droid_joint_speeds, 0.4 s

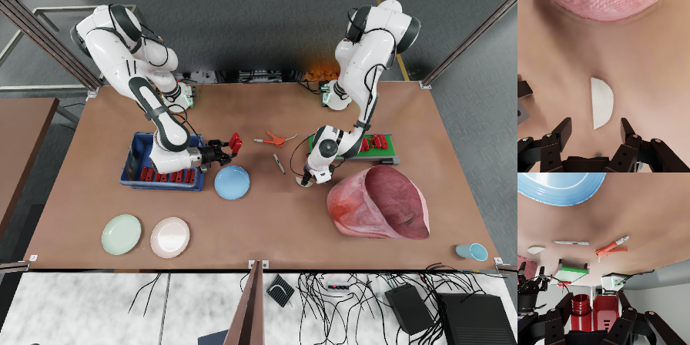R joints -3 23 26 -112 54 111 51, 447 -119 228, -45 73 -51, -85 -53 0, 64. L joints -25 26 -1 -115 -1 141 -89, 544 262 82, 0 -1 -100, 90 -43 1, 68. Camera 869 24 1056, -34 -1 -94, 0 100 -2

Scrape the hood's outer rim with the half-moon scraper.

[0.01, 0.00, -0.01, 0.01, 0.00, 0.00, 0.00, 0.73, -0.02, 0.00, 0.02, 0.00, -0.02, 0.00, 0.00, 0.24]
